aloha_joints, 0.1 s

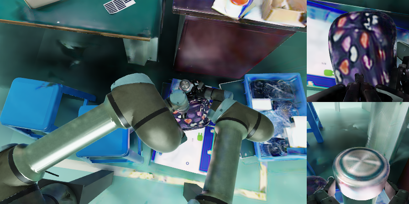R joints 71 26 47 -164 -33 92, 678 -157 249, 28 79 -54, 94 -34 -1, 87. L joints 38 -3 79 -179 -99 31, 492 -164 357, 3 -26 -97, 99 12 0, 1. Camera 230 1 1530, 24 3 -97, 14 -99 1
[0.669, -0.048, 1.376, -3.131, -1.720, 0.549, 0.01, 1.237, 0.449, 0.821, -2.859, -0.572, 1.608, 1.00]

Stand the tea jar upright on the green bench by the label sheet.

[0.669, -0.048, 1.376, -3.131, -1.720, 0.549, 0.00, 1.237, 0.450, 0.820, -2.860, -0.572, 1.608, 0.95]
